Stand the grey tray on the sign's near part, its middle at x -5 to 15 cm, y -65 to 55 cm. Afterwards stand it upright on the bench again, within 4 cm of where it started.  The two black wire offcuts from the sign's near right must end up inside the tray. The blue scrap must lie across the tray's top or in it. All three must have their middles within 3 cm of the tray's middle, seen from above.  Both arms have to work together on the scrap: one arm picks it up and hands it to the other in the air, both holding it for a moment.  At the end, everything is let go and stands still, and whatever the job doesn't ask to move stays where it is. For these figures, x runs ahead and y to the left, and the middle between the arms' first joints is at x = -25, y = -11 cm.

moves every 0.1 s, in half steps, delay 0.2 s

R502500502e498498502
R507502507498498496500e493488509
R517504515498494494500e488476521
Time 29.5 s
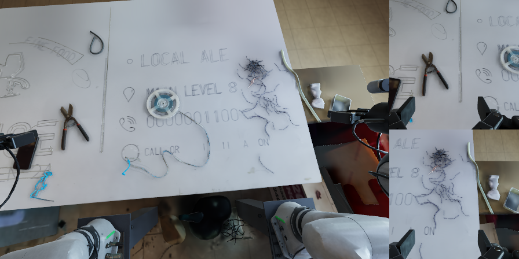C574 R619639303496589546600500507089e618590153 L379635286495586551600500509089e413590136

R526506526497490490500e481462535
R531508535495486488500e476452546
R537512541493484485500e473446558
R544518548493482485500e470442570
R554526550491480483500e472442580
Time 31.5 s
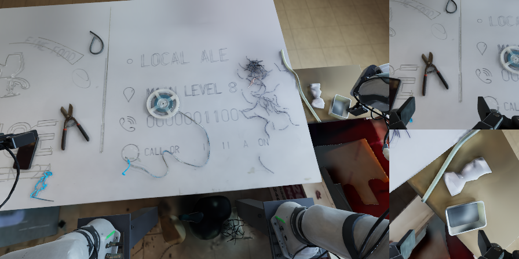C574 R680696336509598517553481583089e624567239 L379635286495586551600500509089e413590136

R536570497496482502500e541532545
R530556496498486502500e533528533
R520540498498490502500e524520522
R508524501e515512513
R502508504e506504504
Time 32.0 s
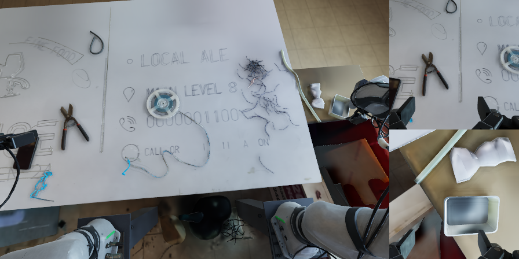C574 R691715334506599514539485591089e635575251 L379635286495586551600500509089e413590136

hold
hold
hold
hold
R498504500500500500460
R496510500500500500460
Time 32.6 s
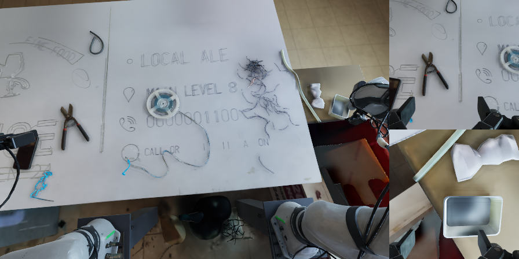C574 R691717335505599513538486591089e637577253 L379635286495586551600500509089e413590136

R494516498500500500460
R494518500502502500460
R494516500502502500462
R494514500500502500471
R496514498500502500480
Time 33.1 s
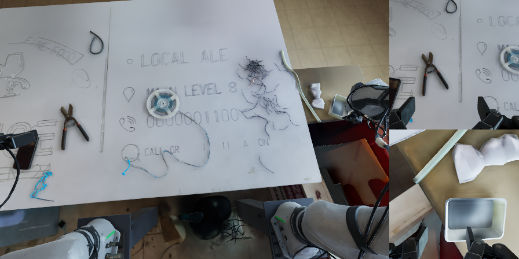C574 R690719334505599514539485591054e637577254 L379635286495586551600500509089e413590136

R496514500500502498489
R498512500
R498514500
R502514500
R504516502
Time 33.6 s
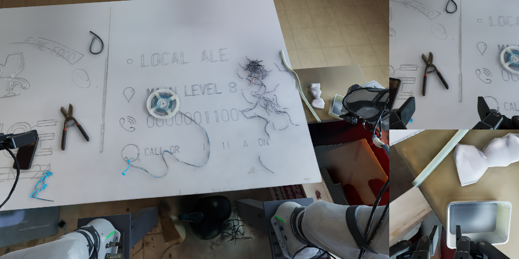C574 R689723334506599514540485591029e638579255 L379635286495586551600500509089e413590136

R502516504
R502516504
R502516502
R502516504
R502514504
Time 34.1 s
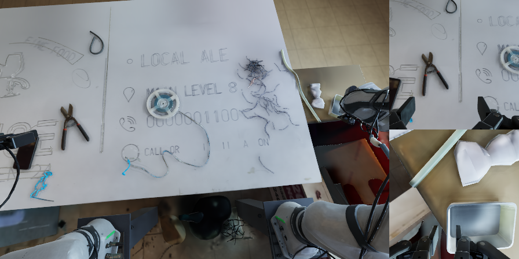C574 R689726334506599514540485591029e639580257 L379635286495586551600500509089e413590136

R502516504
R502516504
R502516504
R500516504
R500514502
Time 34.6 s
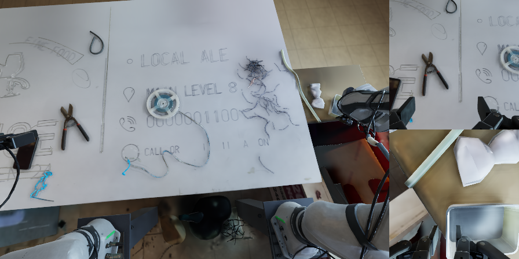C574 R690730335506599514540485591029e640583259 L379635286495586551600500509089e413590136

R500508502
hold
hold
hold
hold
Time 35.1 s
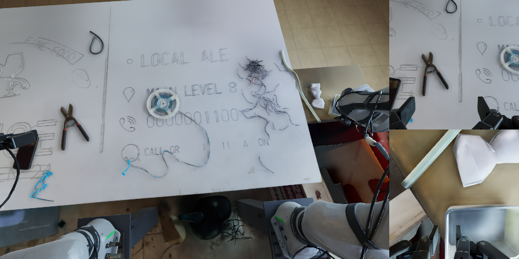C574 R690732335506599514540485591029e641584260 L379635286495586551600500509089e413590136

R500500500500500500471
R500500500500500500471
R500500500500500500474
R500500500500500500483
R500500500500500500492
hold
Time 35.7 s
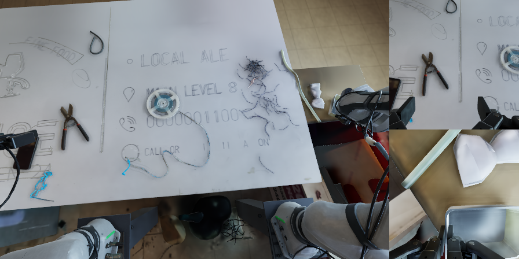C574 R690732335506599514540485591006e641584260 L379635286495586551600500509089e413590136

R500480500
R500458500
R500434498
R498426496
R500434496
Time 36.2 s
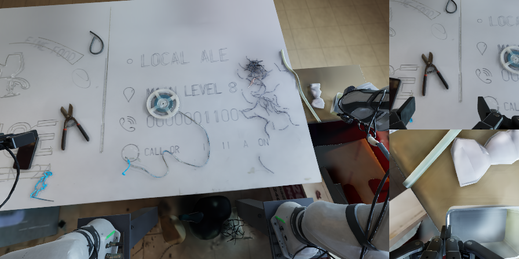C574 R690726336506599514540485591003e639581258 L379635286495586551600500509089e413590136

R500440498
R500470498
R500492496
R500506498
R502502500
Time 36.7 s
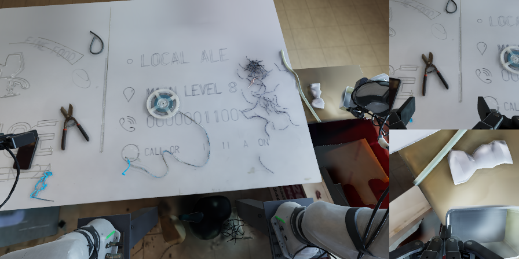C574 R690713336506599514540485591003e634575251 L379635286495586551600500509089e413590136

R502500500
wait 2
R496500502e498500500
R479502508e494498502
R457502515e486498503
R430504520498500500496e478496504
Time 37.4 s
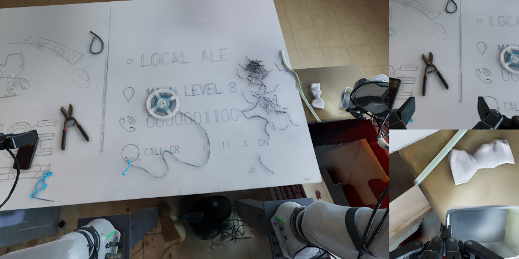C574 R689713336506599514540485591004e634575251 L379635286495586551600500509089e413590136

R410504521e470492504
R394506522498500500496e466492503
R378506520498500500496e462492501
R364506515e458490501
R353506508498500500496e454490496
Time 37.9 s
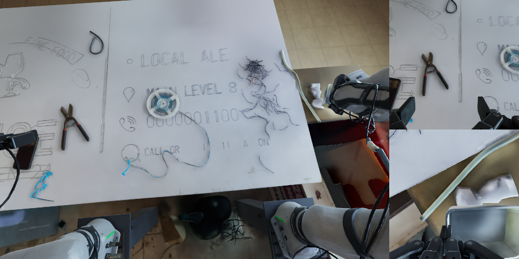C574 R671715341506599513539486591004e629574252 L379635286495586551600500509089e413590136

R344508498e450490494
R341508487498500498496e451490490
R339508477e451490486
R338508465500498498496e453490482
R339510453e456490478
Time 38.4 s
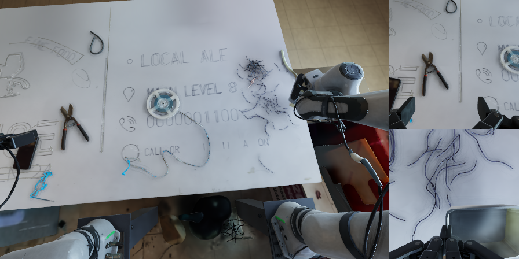C574 R627717342506599510539488591004e615571251 L379635286495586551600500509089e413590136

R346510440e458490477
R357508432502500498496e460490473
R366508425e464490471
R376508416502498500496e468490469
R391508413e472492470
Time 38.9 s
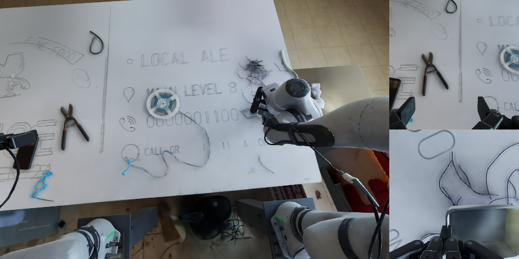C574 R586720327507599511537487592004e604569246 L379635286495586551600500509089e413590136

R405506414502498500496e478492468
R418506417504498500496e482494472
R432506420e486494475
R444506425e490494475
R455504436500498500496e492496479
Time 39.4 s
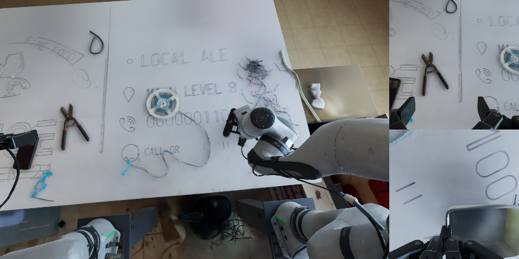C574 R560722305506599513535486592004e597567239 L379635286495586551600500509089e413590136

R468502451e495496484
R481502464e499498488
R490500479e501498492
R497500492e500498496
hold
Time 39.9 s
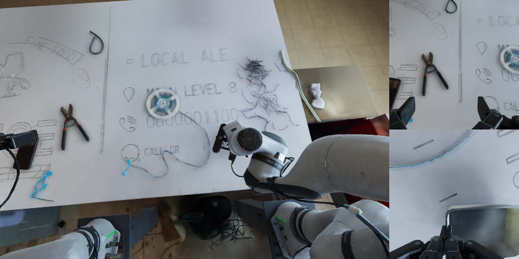C574 R550723292506599513534486593003e595566234 L379635286495586551600500509089e413590136

hold
hold
hold
R500506500502500502496
R500512502
R500512500
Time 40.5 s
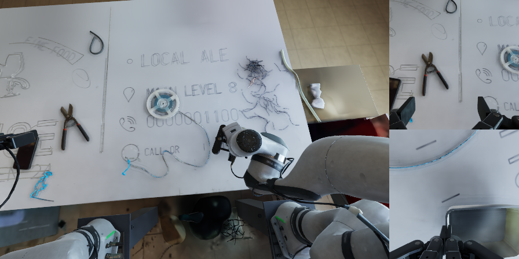C574 R550723291506599513535485593003e595566234 L379635286495586551600500509089e413590136

R500512502
R498510504
R498510502
R498512502
R498510502
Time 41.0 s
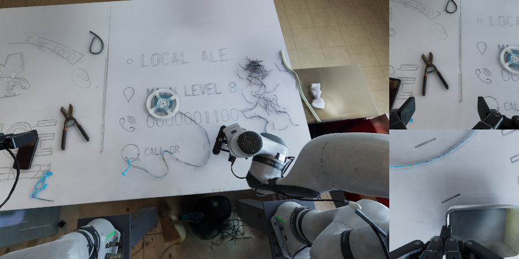C574 R550725291505599514535485593003e594567236 L379635286495586551600500509089e413590136

R500512502
R498510502
R498508502
R498508502
R498510502
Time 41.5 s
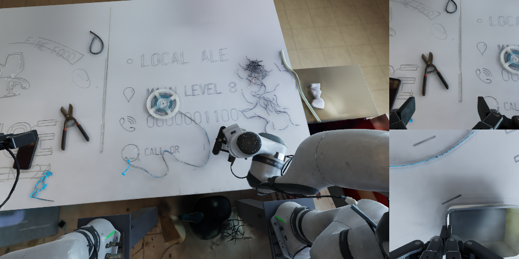C574 R550727291505599514535485593003e592568239 L379635286495586551600500509089e413590136

R498512502
R500500500
hold
hold
hold
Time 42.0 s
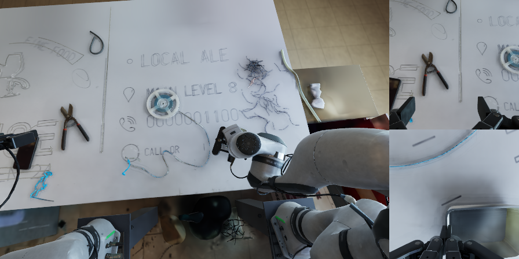C574 R550728291505599514535485593003e592568239 L379635286495586551600500509089e413590136

hold
R500500500500500500518
R500500500500500500518
R500500500500500500517
R500500500500500500508
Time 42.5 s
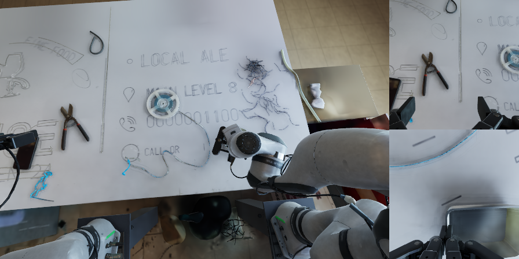C574 R550728291505599514535485593009e592568239 L379635286495586551600500509089e413590136

R498476496
R499450492500502500500
R515440483496514496500
R532452474491524493500
R546484474488528495500
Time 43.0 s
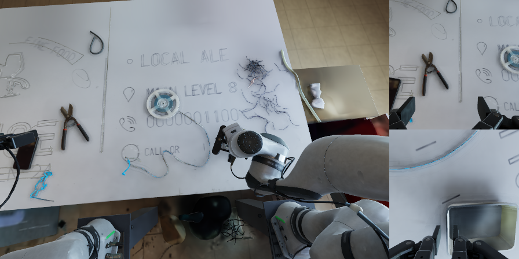C574 R550724291505599514535485592022e595566235 L379635286495586551600500509089e413590136

R554502476488530495500
R564514475488530495500
R560512477486530497500
R558508477488532497500
R562510475486532497500
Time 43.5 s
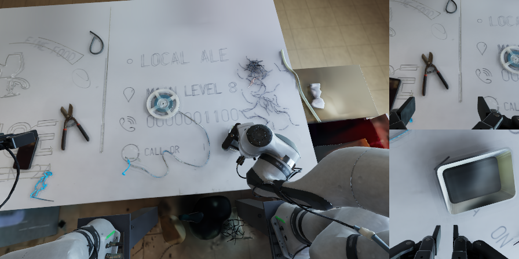C574 R564719284513599501560491580022e602563226 L379635286495586551600500509089e413590136

R558510479488530499500
R548508482490526499500
R535506485492520499500
R529504486494516500500
R525504492496512502500
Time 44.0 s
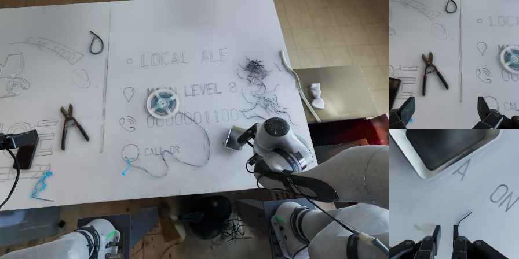C574 R577722278513598488578497563021e605563225 L379635286495586551600500509089e413590136

R521504494496510502500
R514502495496508500500
R512502495498506500500
R514502497498506500500
R514504497498508500500
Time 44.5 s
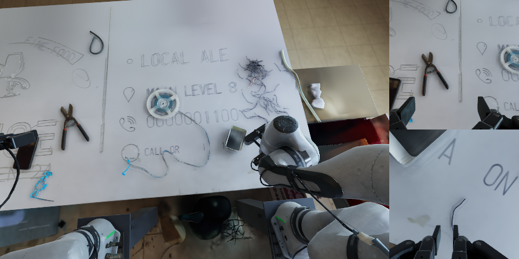C574 R583723275512598481584500554021e606563225 L379635286495586551600500509089e413590136

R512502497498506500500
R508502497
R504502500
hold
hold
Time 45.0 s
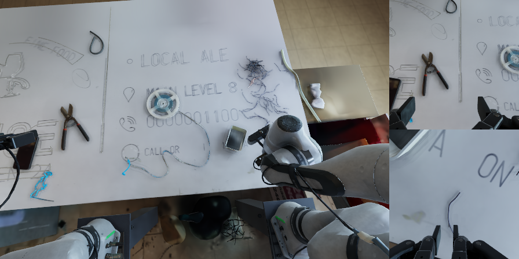C574 R586723274511597479587501550021e607563226 L379635286495586551600500509089e413590136

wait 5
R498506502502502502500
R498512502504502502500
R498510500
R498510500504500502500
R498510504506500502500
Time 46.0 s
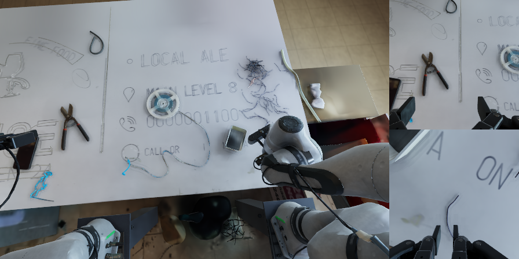C574 R586725275510598481587501549021e606563227 L379635286495586551600500509089e413590136

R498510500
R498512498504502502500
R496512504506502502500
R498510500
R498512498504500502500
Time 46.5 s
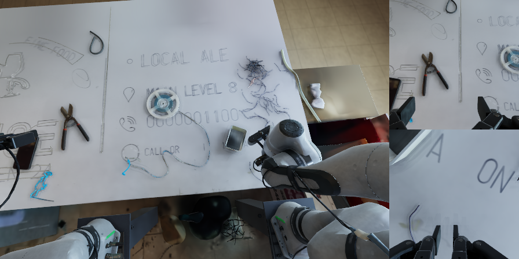C574 R586727276508598485587501549021e605563229 L379635286495586551600500509089e413590136

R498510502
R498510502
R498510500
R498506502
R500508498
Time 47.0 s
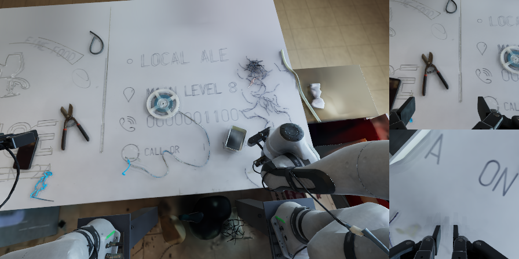C574 R585730276507599487587500549021e604564232 L379635286495586551600500509089e413590136

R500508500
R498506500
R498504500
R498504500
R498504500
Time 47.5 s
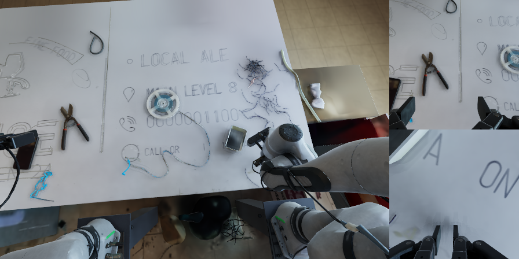C574 R585731276507599487587500549021e602565234 L379635286495586551600500509089e413590136

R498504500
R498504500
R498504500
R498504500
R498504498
